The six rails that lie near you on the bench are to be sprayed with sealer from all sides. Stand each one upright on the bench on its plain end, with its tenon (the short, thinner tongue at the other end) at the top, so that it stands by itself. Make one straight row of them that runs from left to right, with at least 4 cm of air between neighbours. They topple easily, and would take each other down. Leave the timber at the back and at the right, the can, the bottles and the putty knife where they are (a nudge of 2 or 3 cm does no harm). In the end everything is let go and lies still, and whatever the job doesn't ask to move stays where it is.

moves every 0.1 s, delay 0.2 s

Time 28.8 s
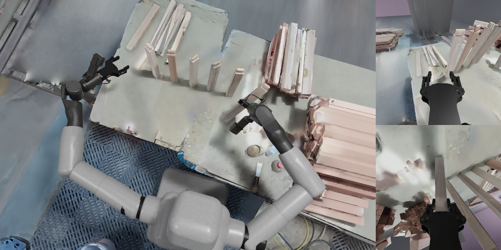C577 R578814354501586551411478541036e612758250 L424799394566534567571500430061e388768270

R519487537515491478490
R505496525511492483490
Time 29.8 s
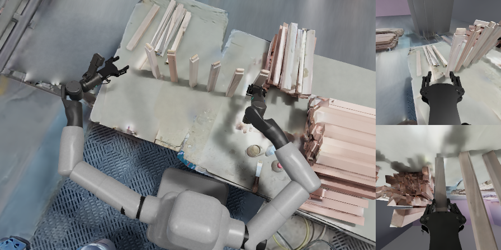C577 R585812368518571568403500526036e609760253 L424799394566534567571500430061e388768270

R499498501
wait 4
R500504500
R500509500
R500513499
R500513499
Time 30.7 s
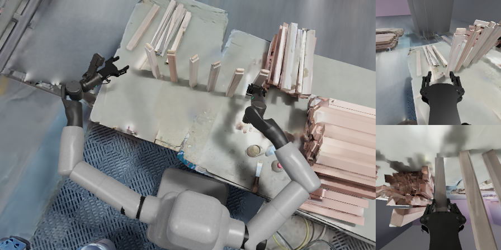C577 R585813368518571568403500526036e609761254 L424799394566534567571500430061e388768270

R500510499
R500508499
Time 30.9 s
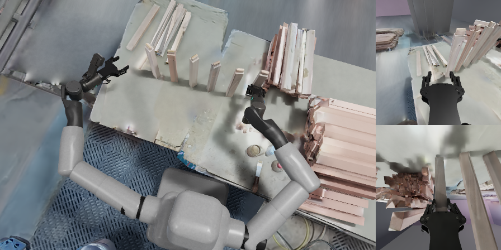C577 R585815368518571568403500526036e609761254 L424799394566534567571500430061e388768270

R500507499
R500506499
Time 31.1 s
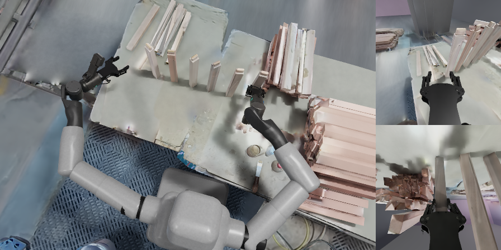C577 R585817368518571568403500526036e609762254 L424799394566534567571500430061e388768270

R499505499500500500527
R499504499500500500527
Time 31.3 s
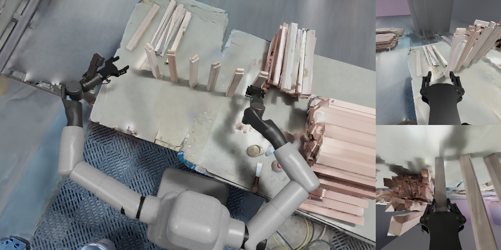C577 R585817368518571568403500526037e609762254 L424799394566534567571500430061e388768270

R500503499500500500523
R500503499500500500506
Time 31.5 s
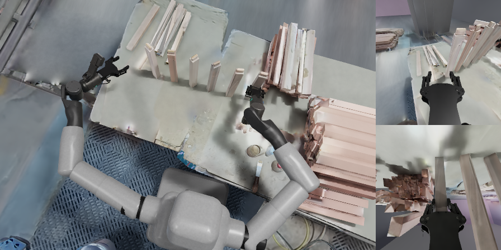C577 R585817368518570568403500526055e609762254 L424799394566534567571500430061e388768270

R498499494
R498495490
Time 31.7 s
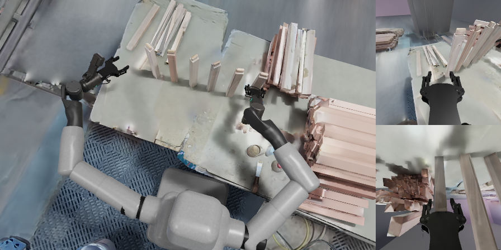C577 R584817369518570569403500526061e610762253 L424799394566534567571500430061e388768270

R496485482
R494477475
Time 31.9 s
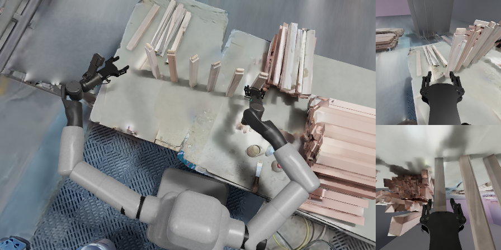C577 R584817366518571568403500526061e611762252 L424799394566534567571500430061e388768270

R492476474
R492478475
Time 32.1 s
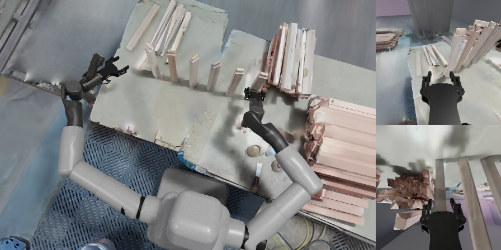C577 R583811360519571568404500526061e614760249 L424799394566534567571500430061e388768270

R494485482e508498490
R496489488e505499493
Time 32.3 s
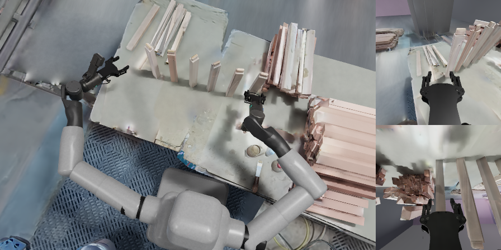C577 R581808356519571568403500526061e615759247 L424799394566534567571500430061e388768270

R498496494
R500498498
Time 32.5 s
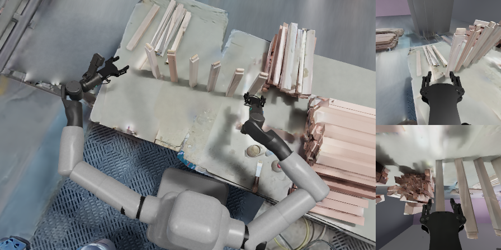C577 R581806354518571568403500526061e616758246 L424799394566534567571500430061e388768270

hold
hold
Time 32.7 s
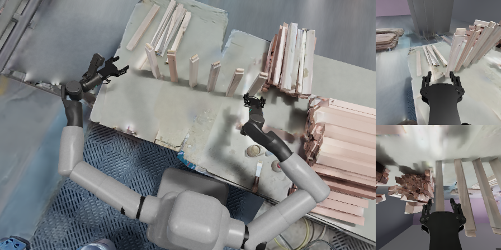C577 R580806353518571569403500526061e616758245 L424799394566534567571500430061e388768270

hold
hold
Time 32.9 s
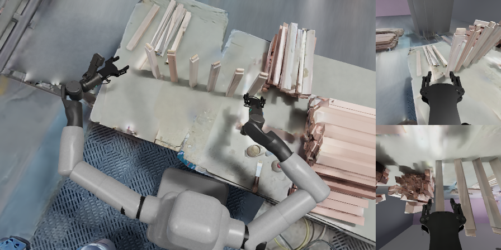C577 R580806353518570569403500526061e616758245 L424799394566534567571500430061e388768270

hold
hold
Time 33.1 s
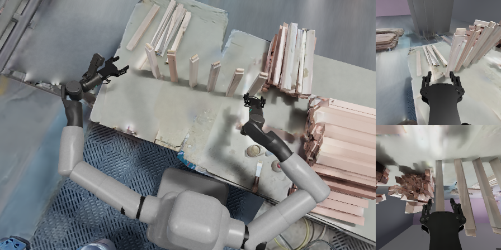C577 R580805353518570569403500526061e616758245 L424799394566534567571500430061e388768270

hold
hold
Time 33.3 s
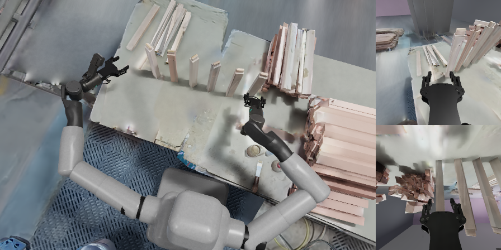C577 R580805353518570568403500526061e616758245 L424799394566534567571500430061e388768270

hold
hold
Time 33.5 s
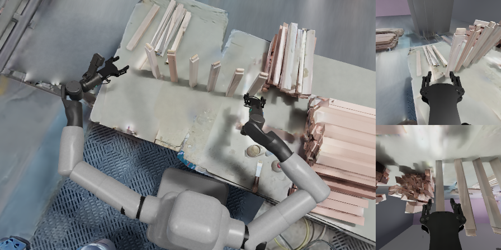C577 R581805353518570568403500526061e616758245 L424799394566534567571500430061e388768270

hold
hold
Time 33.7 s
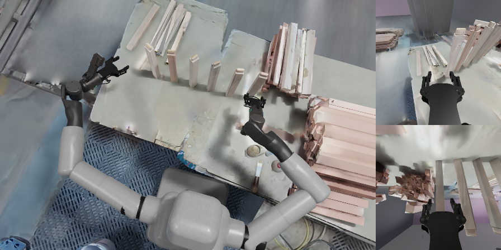C577 R581805353518570568403500526061e616758245 L424799394566534567571500430061e388768270

hold
hold
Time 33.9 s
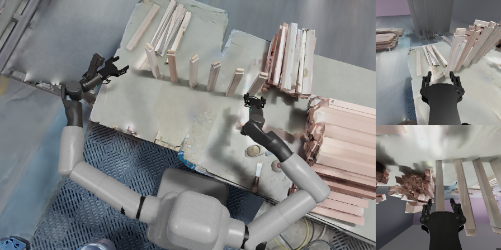C577 R581805353518570568403500526061e616758245 L424799394566534567571500430061e388768270

done
